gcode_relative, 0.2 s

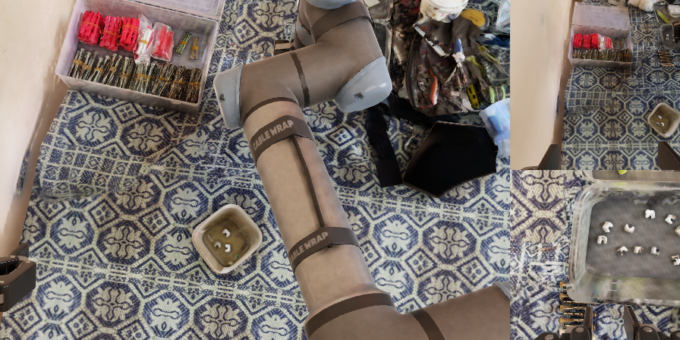R 769 -22 70, 0 0 -100, 8 -100 0, 31. L 373 304 449, 48 0 -88, 0 -100 1, 87. Camera 336 11 1161, 22 3 -98, 15 -99 0

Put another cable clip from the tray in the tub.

T1 G91 G1 X19.1 Y-7.4 Z-9.7 A0.0 B0.0 C0.0 S30.9
